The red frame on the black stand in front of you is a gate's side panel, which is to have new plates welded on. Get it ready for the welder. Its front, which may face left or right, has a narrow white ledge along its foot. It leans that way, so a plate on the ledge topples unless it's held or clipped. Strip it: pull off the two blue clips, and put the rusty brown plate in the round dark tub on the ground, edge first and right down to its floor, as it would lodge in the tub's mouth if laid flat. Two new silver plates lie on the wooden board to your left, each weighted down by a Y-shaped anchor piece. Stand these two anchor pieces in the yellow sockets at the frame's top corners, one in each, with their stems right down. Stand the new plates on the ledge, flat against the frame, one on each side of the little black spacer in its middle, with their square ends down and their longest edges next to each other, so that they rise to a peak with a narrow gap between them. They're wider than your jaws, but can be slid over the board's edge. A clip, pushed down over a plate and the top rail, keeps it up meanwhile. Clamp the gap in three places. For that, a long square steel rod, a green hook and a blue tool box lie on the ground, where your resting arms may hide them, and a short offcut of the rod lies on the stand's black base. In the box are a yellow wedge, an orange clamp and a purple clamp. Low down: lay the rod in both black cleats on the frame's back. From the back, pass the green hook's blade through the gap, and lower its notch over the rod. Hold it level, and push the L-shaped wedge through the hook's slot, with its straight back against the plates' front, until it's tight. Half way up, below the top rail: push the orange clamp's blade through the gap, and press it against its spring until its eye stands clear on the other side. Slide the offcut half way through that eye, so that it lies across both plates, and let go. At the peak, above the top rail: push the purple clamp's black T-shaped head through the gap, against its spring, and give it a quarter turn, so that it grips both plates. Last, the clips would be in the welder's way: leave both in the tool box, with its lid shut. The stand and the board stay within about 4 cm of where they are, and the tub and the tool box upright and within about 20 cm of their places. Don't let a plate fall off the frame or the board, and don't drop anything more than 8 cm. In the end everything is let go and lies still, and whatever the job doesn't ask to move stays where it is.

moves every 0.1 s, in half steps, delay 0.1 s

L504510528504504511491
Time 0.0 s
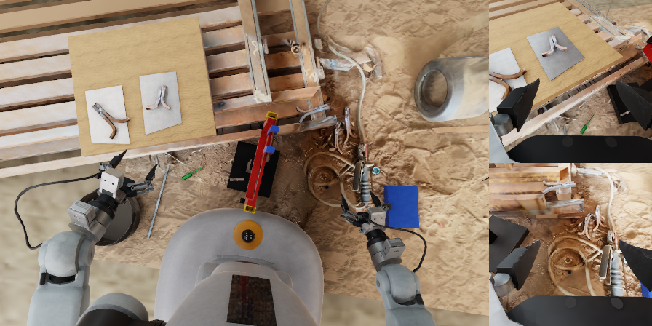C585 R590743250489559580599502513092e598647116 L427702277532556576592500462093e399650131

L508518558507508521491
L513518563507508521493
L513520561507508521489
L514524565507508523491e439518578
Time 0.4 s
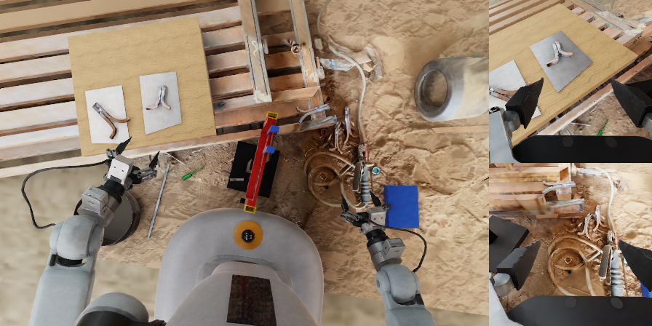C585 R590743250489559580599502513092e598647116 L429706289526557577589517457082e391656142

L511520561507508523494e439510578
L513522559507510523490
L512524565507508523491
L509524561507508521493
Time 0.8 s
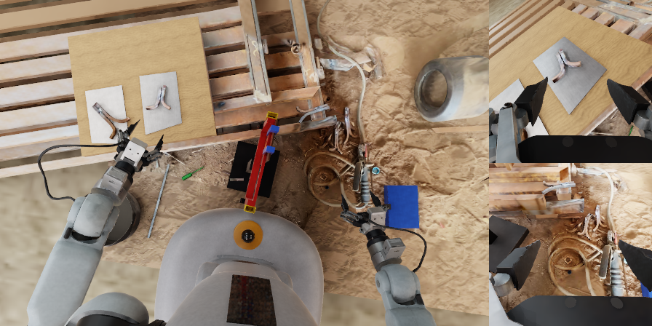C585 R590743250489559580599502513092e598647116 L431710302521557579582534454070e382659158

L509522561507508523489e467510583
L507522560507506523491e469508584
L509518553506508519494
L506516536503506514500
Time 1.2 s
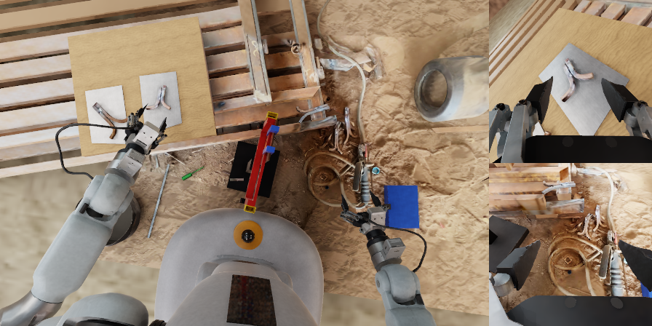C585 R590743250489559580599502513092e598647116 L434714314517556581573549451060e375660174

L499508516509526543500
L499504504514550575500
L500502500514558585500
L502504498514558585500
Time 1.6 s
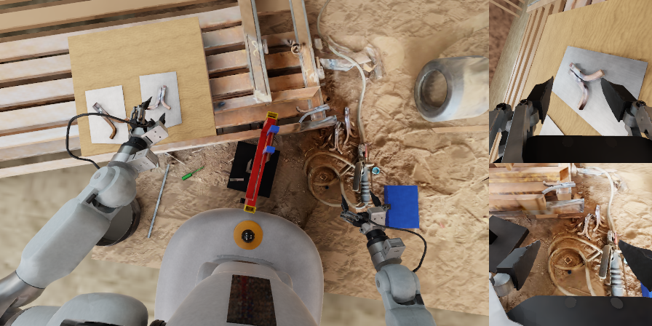C585 R590743250489559580599502513092e598647116 L433715316515555582527577443060e366648188

L501504496514558585500
L503504497514560583500
L503502497516558583500
L500502498516558585500e497478523
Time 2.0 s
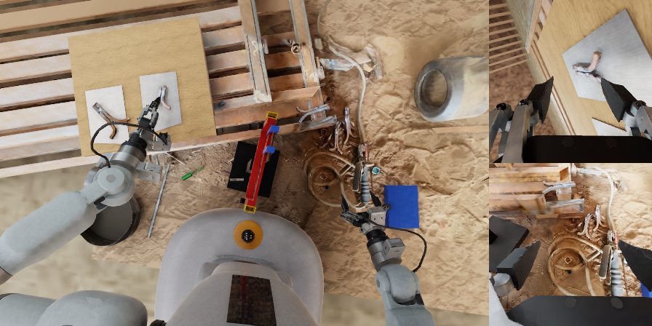C585 R590743250489559580599502513092e598647116 L434715316516555582451576458060e360632202

L500504498514558583500
L498498500516556583500
L498500500516556583500
L502500498515556581500
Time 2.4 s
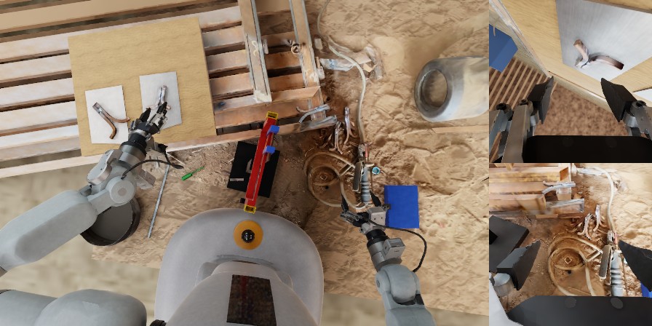C585 R590743250489559580599502513092e598647116 L434716315516556581405530498060e360630205

L496506511508532549482
L494512520500506518482
L491512524500498508487
L494508522499500506495
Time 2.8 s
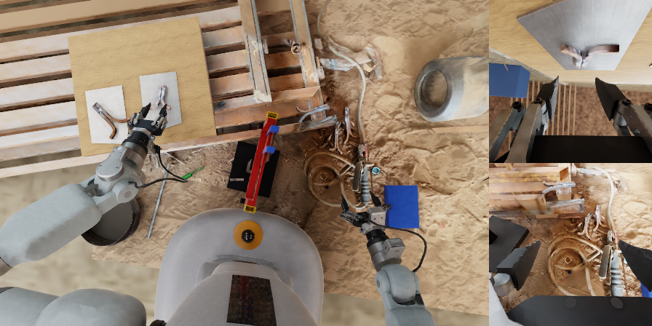C585 R590743250489559580599502513092e598647116 L433718318514558581401506513043e361632206

L493508516499500506500
L493504514
L494508511499500504500
L497506513e506524499
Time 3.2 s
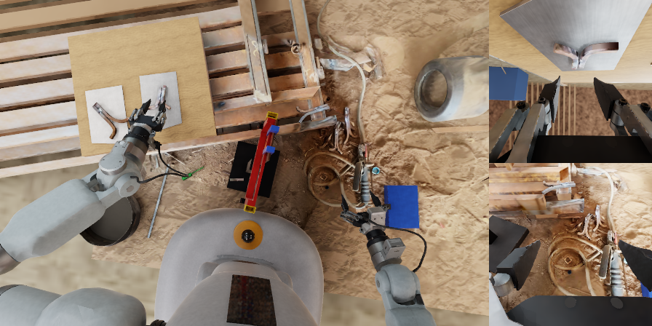C585 R590743250489559580599502513092e598647116 L432719321512559580401503513042e362637206

L497504513501498504500
L494504509
L497502505
hold
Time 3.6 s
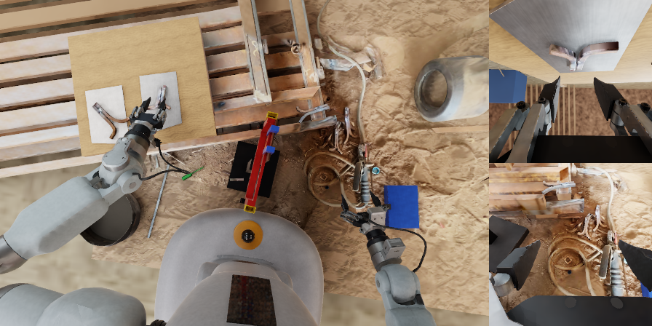C585 R590743250489559580599502513092e598647116 L431720322510559580401501512042e363640206

hold
hold
L499522506
L500544508498500502500
L501544512
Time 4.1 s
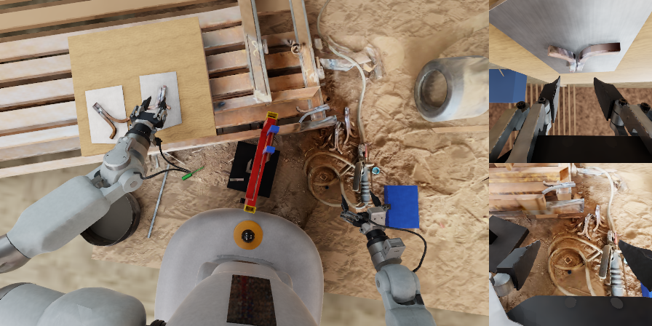C585 R590743250489559580599502513092e598647116 L432724323510559580401500512042e364643206

L501526524
L499514523
L499512515
L499506506
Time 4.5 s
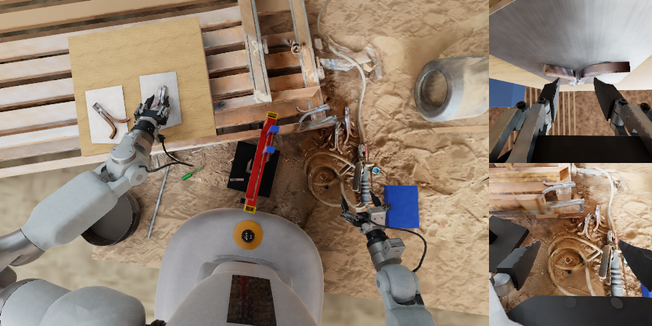C585 R590743250489559580599502513092e598647116 L432728327510559580401500512042e366649207

hold
L500504498500500500460
L500504498500500500460
L499504496498500500469
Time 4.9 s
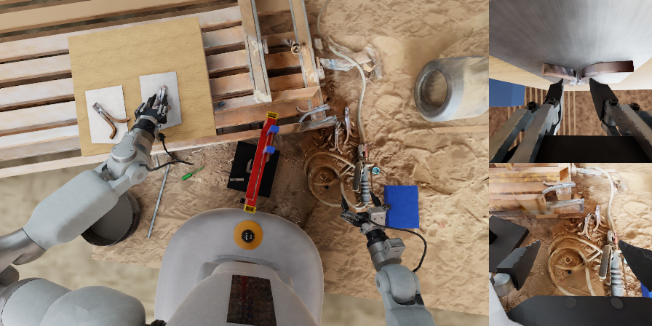C585 R590743250489559580599502513092e598647116 L432728328510559580401500512022e367650207

L500502498498500500478
L500502498500500500478
L500502498500500500478
L500480498
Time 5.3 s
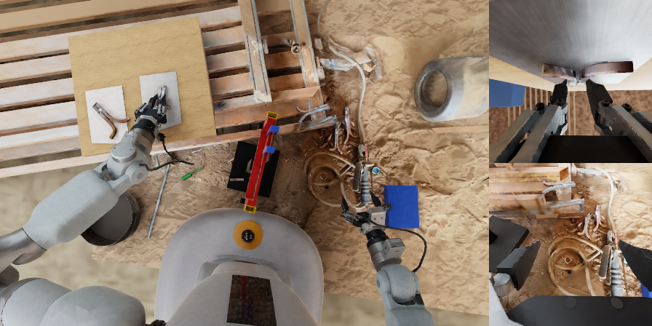C585 R590743250489559580599502513092e598647116 L432728328510559580401500512022e366649207

L500458498
L503438503
L506430509
L506452507
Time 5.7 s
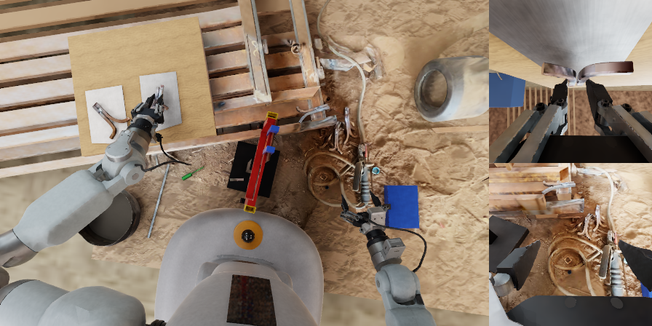C585 R590743250489559580599502513092e598647116 L432721326509561579401500512022e365645207

L504474509
L501488506
L501488506
L501488506
L501490506
L501492506
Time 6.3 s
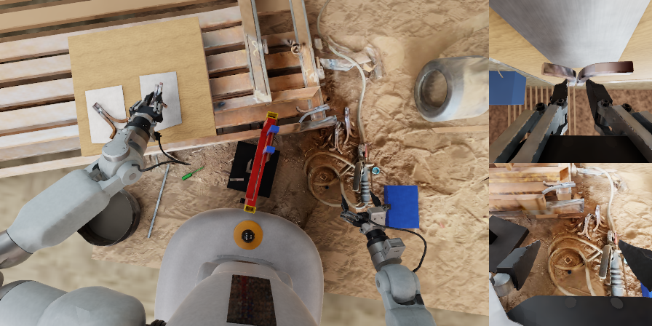C585 R590743250489559580599502513092e598647116 L432718327510560579401500512022e364643208

L501494504
L501494504
hold
hold
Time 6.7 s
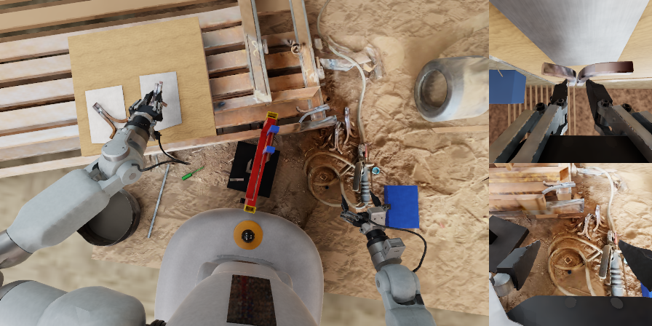C585 R590743250489559580599502513092e598646116 L432717327510559580401500512022e364642208

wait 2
R484486501502490502495 L520490477486504501490
R470472504505482505495 L538480457474508502490
R475474505505484503500 L538470469482508500490
R475474505505484503493 L538474467480508500490
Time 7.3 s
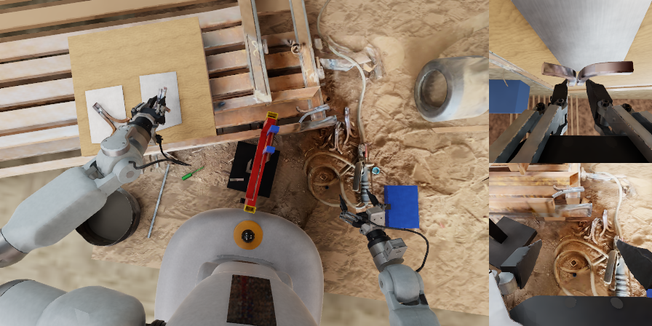C585 R586740251480557580598504521088e601644117 L437714322512569571401501516022e364641210

R466468505507480505494 L543478452472508502490
R475472505507484505500 L540474467480506500490
R474474503505484505493 L542476467480508500490
R470470502505480505494 L544478456474508502490
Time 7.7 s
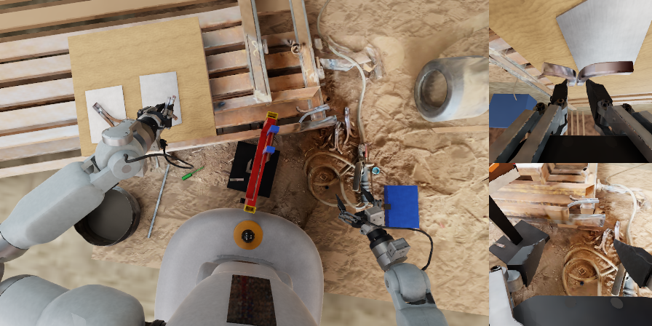C585 R579734252468553579594506534081e604642118 L444712312514582555402503520022e365642214

R478476503505484503500 L540474469482508500490e508496539
R476476503505484503494 L540476467480508500490e508488547
R468470503507480505495 L537480453472508502490
R477474505505484503500 L538480467480508500490
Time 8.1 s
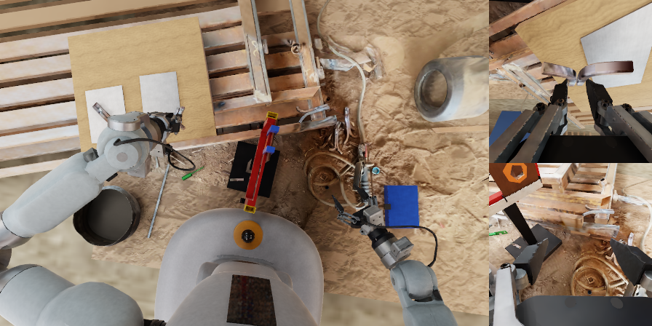C585 R572728252455548576588507547074e608640121 L453706303516591539403507524022e368643223

R478476505505484503493 L534482468480506502490
R471470506507480505494 L539482455472506504490e522484565
R477474507505484503500 L538482465478506501490e517472560
R479476507505484503494 L530484467480504504490
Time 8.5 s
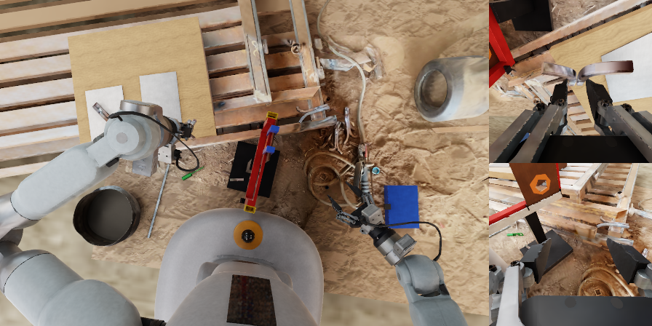C585 R567723253445544571581508558067e612639124 L460702295516596523404510527022e372642234

R471470506507482505495 L539486451475504505490
R477474505505484503500 L540484459478506505490e519430568
R474476503505484503493 L531486463479504508490e522418565
R473472506507482505494 L539488451475502507490
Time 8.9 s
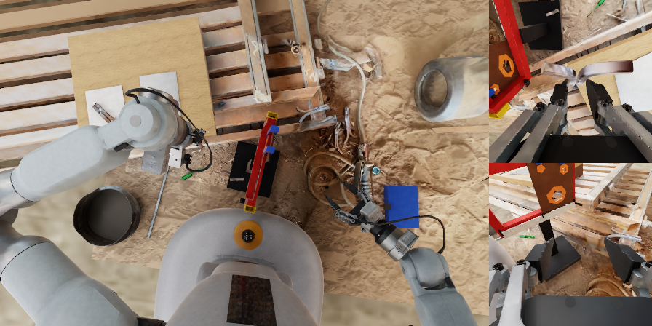C585 R561717254435540565573508568061e616638129 L468698285512599506405510528022e377631246

R475474505505482505500 L536488456477502507490
R477476505505484503493 L532488456477502509490e541432557
R473474506507482503494 L536488449478500511490
R472474504505482505500 L537488451480500510490
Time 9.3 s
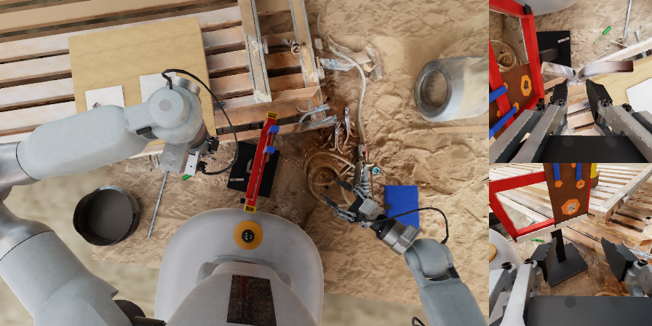C585 R555711254426535557563507577053e619638134 L476695275507599489404510527022e386618259

R475476505505484505494 L536492449478500511490e557446549
R474476503505484503495 L536490449478500513490e564444550
R472474504505482503500 L538490447478500513490
R473472506507482505493 L539492445478498513490
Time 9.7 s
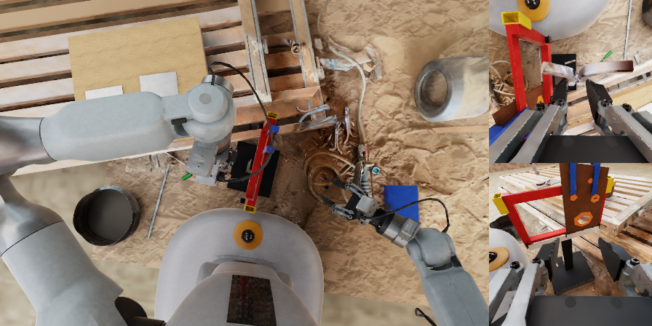C585 R549706255418531549553506585048e623639140 L485693263499596473404506526022e399609269

R475474505507482505494 L539492445478498513490e573462538
R474476503505484505500 L540492447481498514490e577460535
R484486503502490502500 L523496473488498509490
R484484503502490502494 L524496468485498507490
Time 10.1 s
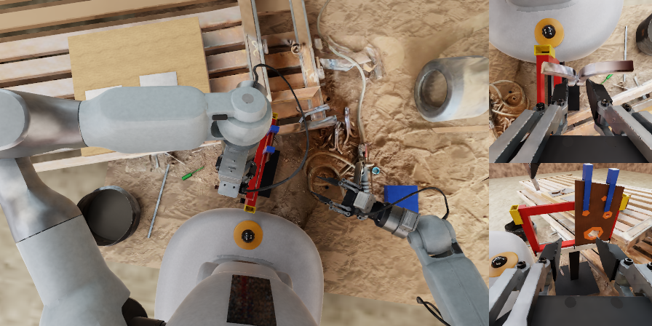C585 R545701256413527541543504590042e626640146 L492691252491591461403501525022e413602276

R480480502505486503494 L530492457482498510490e563470519
R480480504505486503500 L533494454484500510490e571460518
R485484505503490503500 L524496470490498510490
R493492504 L515500483493498506490
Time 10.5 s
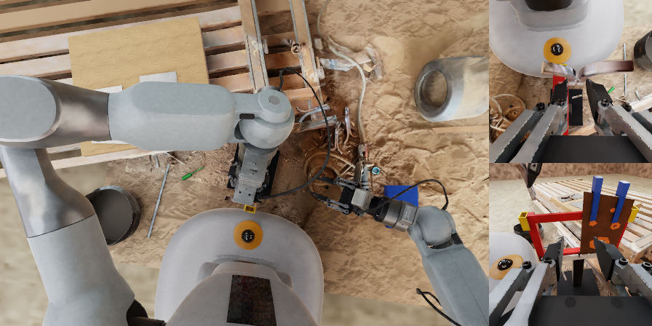C585 R540697256409524533534502594037e627642150 L498689244485586451403497524022e423598278

R490492502502494502495 L509508486493500504490e533472503
R488490501502492502495 L511512483493498504490e539464502
R489488504502492502500 L510512488495498505490
R491492504502494502500 L508510490495500503490
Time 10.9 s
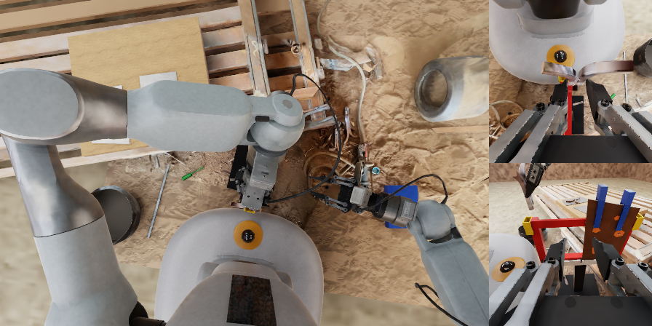C585 R538695256407522528529501596032e627644153 L500691241483584448403496524022e430593279

R493492504500496502500 L508510490495500503490e533472499
R494494501500496502500 L506510489495498503490e536462494
R494494501502496502500 L503508495
R494494501502496502500 L505508493497498503490
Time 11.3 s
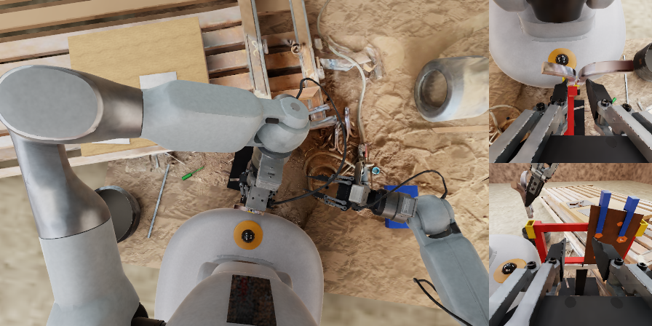C585 R537693256405520525526500597032e627646155 L501692239482582445403494524022e436590279

R494494501500496500500 L506506491
R497498503 L503506495e518490498
L502502498e514486497
hold
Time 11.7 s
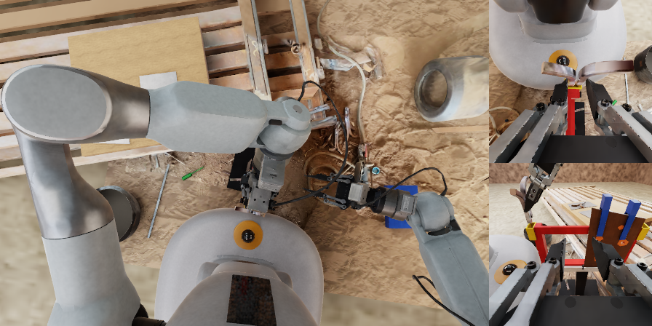C585 R536693257405521524525500597032e627647155 L502693238481581445403494524022e437589279

hold
hold
hold
hold
hold
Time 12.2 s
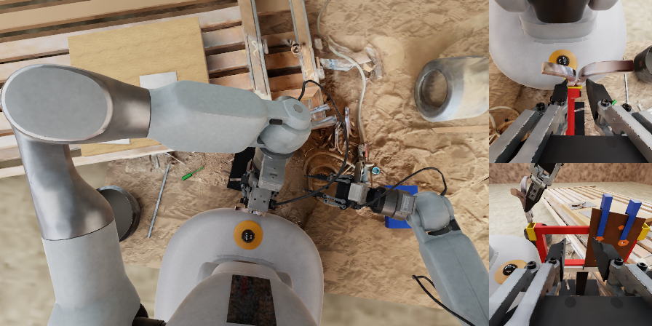C585 R536693257405521524525500597032e627647155 L502693238482581444403494523022e438588279

hold
L502504498
L502506498
L500506500
L500506500
L500506500
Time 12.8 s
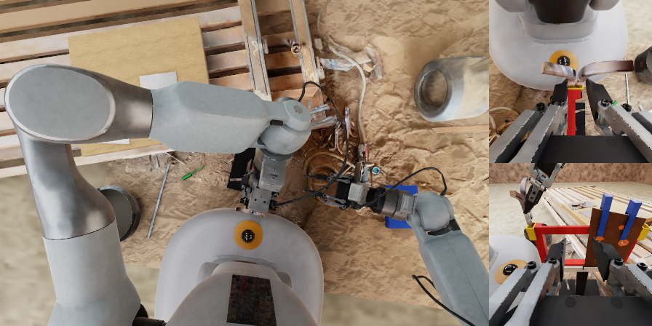C585 R536693257405521524525500597032e627647155 L502694237482581444403494523022e438588279

L498506500e510492498
L498506502e510490498
L498504502
L500504502
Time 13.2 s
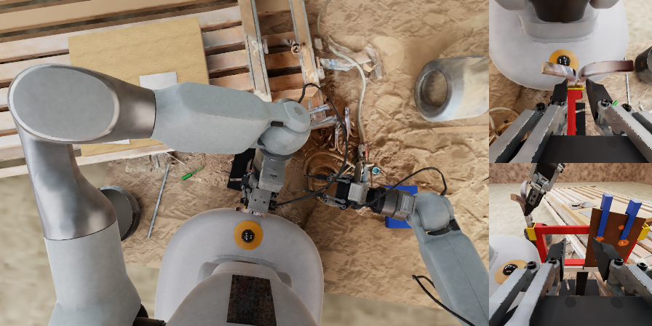C585 R536693257405521524525500597032e627647155 L502695237482581444403494523022e439588279

L502506502
L502508502
L502510500
L502512500
